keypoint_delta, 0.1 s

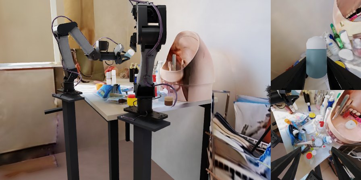R 43 21 1113, 7 70 71, 99 0 -11, 76. L -57 71 1493, 94 3 34, 26 60 -76, 43. Camera 305, 0 20 98, 100 0 0

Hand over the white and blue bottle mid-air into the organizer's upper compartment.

R500500500504500499495500501 L505501470502472475518478443
